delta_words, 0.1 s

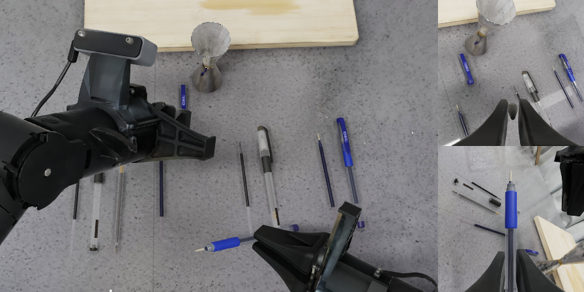R 85 610 88, -82 29 49, 15 -72 68, 9. L -12 571 211, 52 75 42, 85 -40 -34, 7. Camera 718, 5 95 30, 100 -6 0

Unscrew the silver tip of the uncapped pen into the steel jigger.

R right 0 tipaway 0 close 9 L right 2 up 31 away 43 tipaway 16 cw 4 tipleft 9 close 7
